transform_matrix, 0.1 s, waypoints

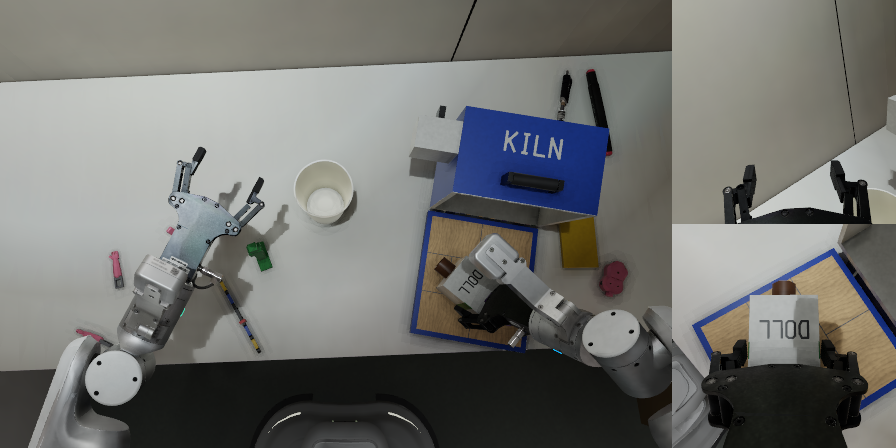R 500 -196 65, 31 38 -87, 77 -63 0, 70. L 624 150 254, 90 -43 5, -41 -89 -20, 70. Camera 444 10 866, 19 1 -98, 1 -100 -1
right matrix: 0.552 0.773 0.313 0.500 0.671 -0.635 0.383 -0.196 0.495 -0.001 -0.869 0.065; gripper: 0.070
left matrix: -0.128 -0.411 0.903 0.624 -0.160 -0.890 -0.428 0.150 0.979 -0.199 0.048 0.254; gripper: 0.070

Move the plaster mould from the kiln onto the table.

right matrix: 0.550 0.775 0.313 0.504 0.674 -0.632 0.382 -0.191 0.494 0.001 -0.870 0.053; gripper: 0.045
left matrix: -0.127 -0.411 0.903 0.624 -0.160 -0.890 -0.427 0.150 0.979 -0.199 0.048 0.253
